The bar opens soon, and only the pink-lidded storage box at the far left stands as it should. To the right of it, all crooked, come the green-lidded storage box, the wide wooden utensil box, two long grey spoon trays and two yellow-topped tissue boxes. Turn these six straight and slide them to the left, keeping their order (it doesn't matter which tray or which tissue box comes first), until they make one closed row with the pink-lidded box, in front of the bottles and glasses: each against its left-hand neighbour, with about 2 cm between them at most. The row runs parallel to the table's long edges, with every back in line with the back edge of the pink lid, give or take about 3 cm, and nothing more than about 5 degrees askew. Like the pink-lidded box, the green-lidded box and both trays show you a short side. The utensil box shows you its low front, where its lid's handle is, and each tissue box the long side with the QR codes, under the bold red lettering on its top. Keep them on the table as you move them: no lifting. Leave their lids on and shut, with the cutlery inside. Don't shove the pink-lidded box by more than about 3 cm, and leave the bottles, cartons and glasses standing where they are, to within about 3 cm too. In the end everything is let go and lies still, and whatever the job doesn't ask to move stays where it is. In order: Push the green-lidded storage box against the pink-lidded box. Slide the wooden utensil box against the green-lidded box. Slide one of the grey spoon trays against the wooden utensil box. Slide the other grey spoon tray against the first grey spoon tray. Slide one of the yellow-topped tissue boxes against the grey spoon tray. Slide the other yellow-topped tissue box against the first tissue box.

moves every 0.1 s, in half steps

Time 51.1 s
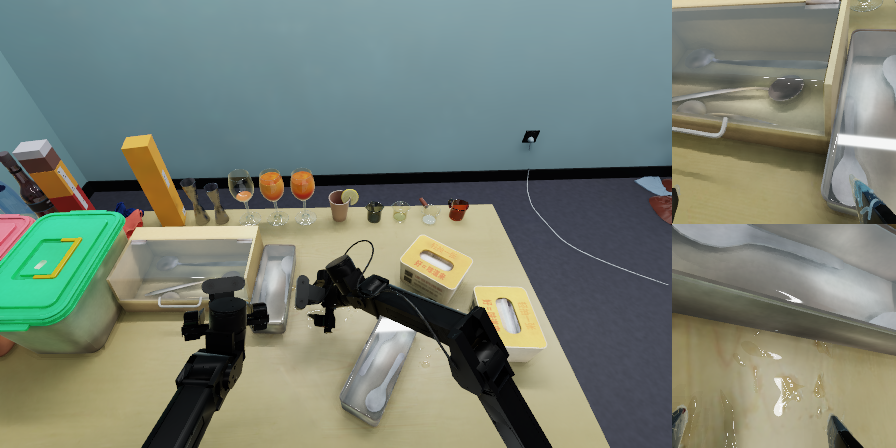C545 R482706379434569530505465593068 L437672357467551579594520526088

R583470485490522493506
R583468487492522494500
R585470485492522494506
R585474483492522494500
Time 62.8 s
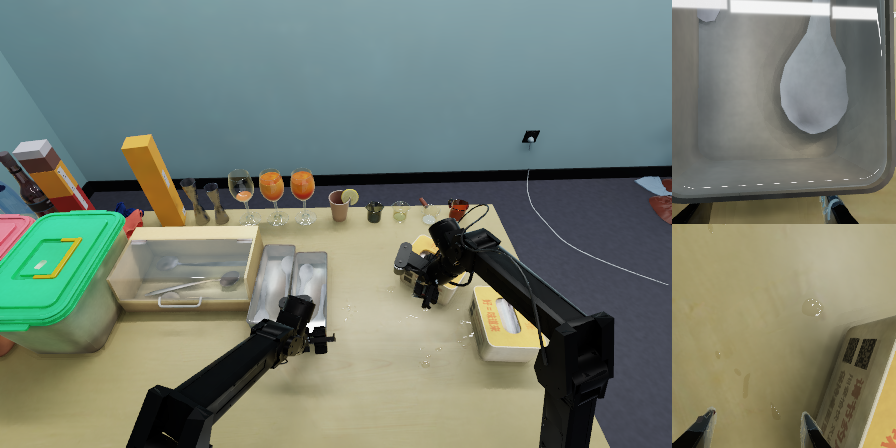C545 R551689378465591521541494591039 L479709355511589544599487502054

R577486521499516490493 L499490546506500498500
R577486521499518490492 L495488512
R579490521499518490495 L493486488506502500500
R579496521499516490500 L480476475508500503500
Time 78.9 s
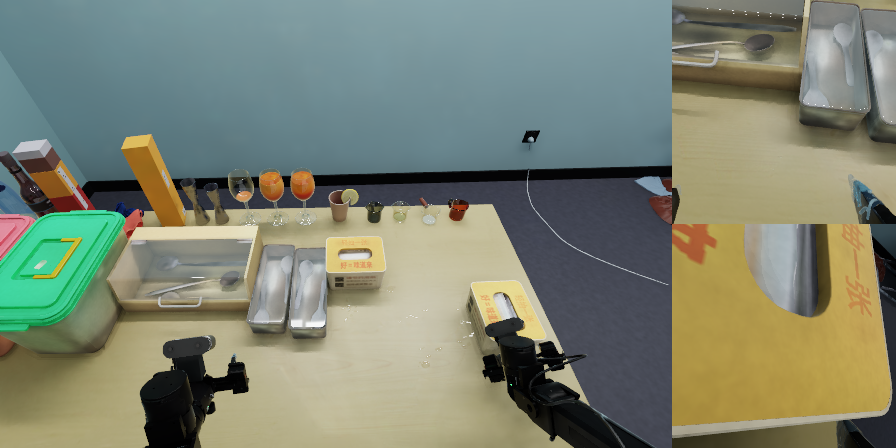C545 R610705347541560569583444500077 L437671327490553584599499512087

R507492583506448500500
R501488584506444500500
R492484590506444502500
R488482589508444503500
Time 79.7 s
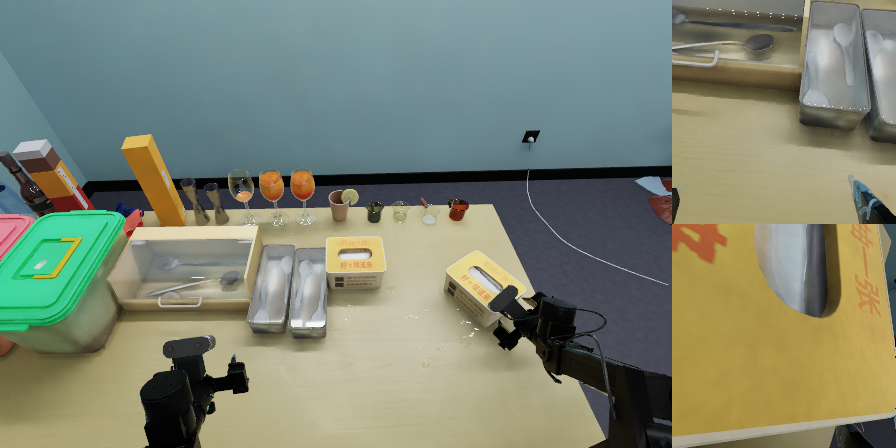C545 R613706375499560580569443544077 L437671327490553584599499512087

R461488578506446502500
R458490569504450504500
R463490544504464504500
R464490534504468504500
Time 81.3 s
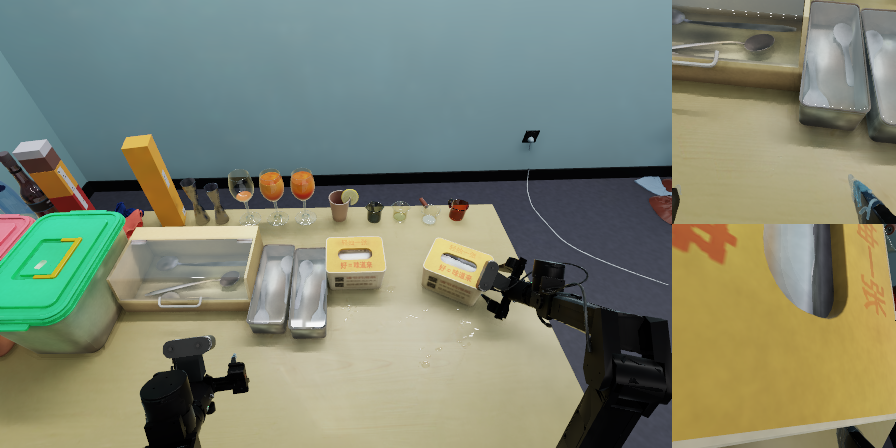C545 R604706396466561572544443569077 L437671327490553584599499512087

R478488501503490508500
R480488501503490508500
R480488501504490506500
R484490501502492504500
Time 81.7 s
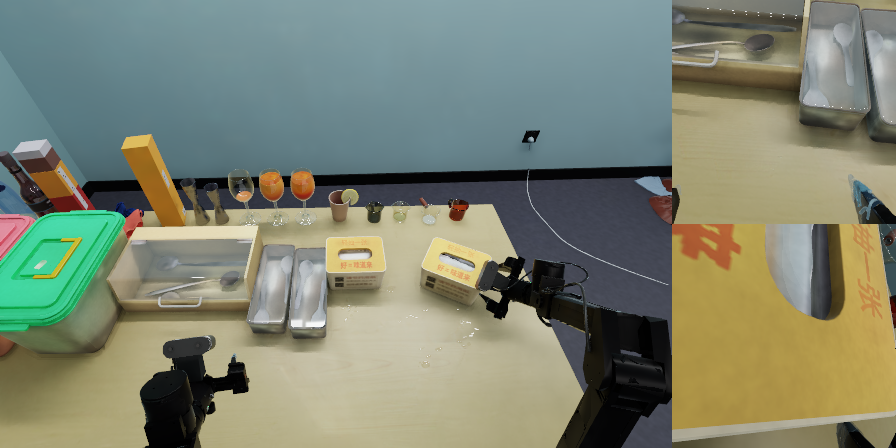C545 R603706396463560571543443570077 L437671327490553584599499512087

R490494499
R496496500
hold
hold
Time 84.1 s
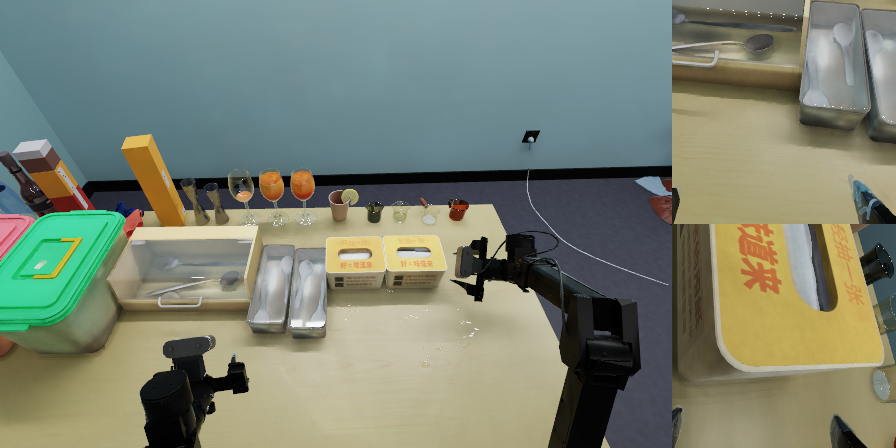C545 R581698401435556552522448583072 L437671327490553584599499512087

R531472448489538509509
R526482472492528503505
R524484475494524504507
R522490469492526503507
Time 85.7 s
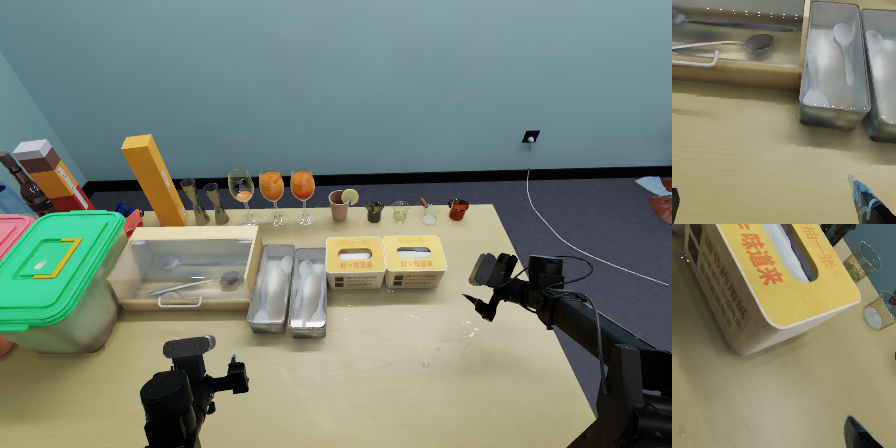C545 R585690385447555565552460576085 L437671327490553584599499512087

R512504501498508498500
R512502503498508498500
R512502503500508498500
R510502503
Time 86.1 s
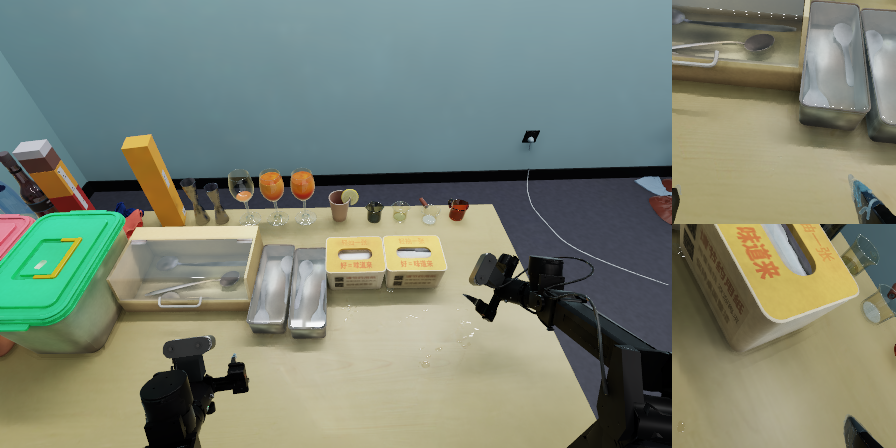C545 R586690385449556566554461575085 L437671327490553584599499512087

R506500502
R504500500
hold
hold
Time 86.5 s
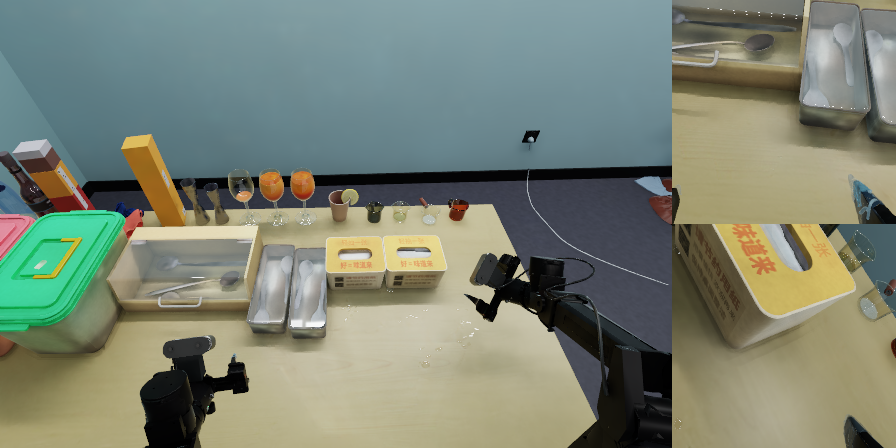C545 R587690385450556567554460574085 L437671327490553584599499512087

hold
hold
hold
hold
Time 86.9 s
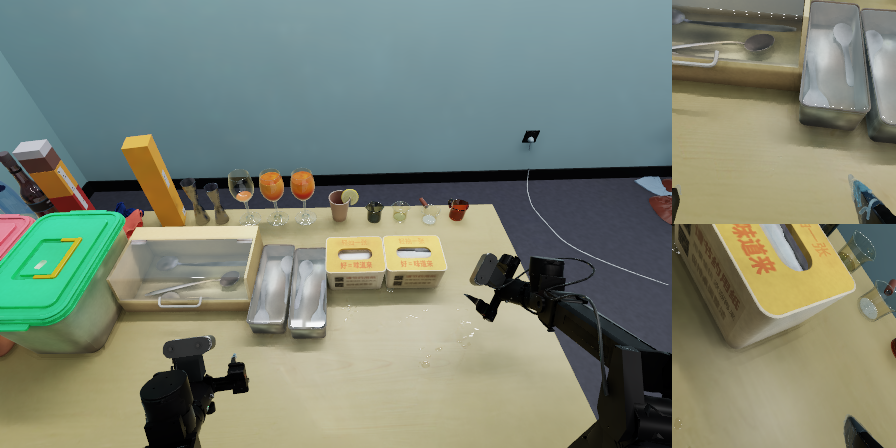C545 R587690385450556567554460574085 L437671327490553584599499512087

hold
hold
hold
hold
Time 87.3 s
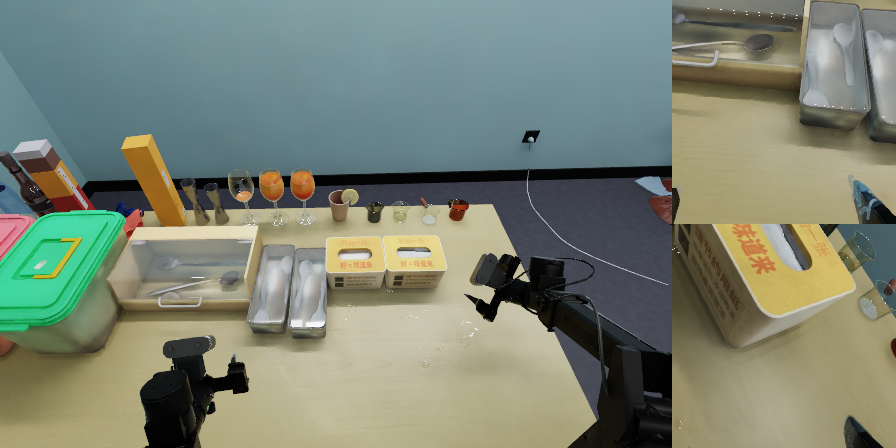C545 R587690385450556567554460574085 L437671327490553584599499512087

hold
hold
hold
hold
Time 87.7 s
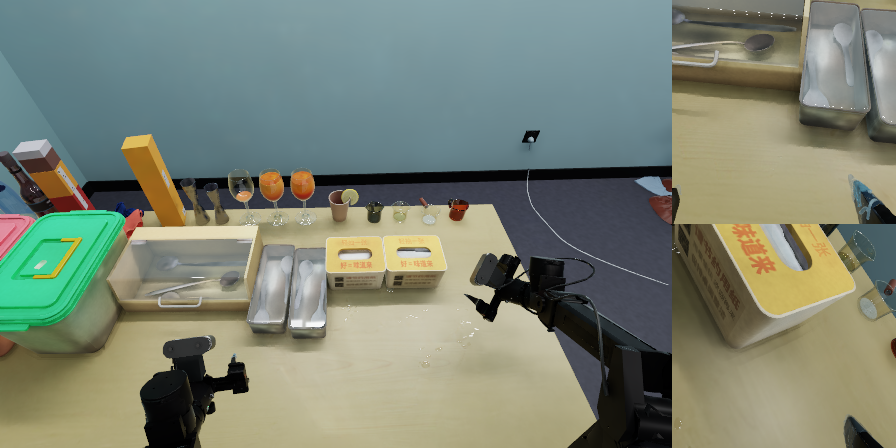C545 R587690385450556567554460574085 L437671327490553584599499512087

done
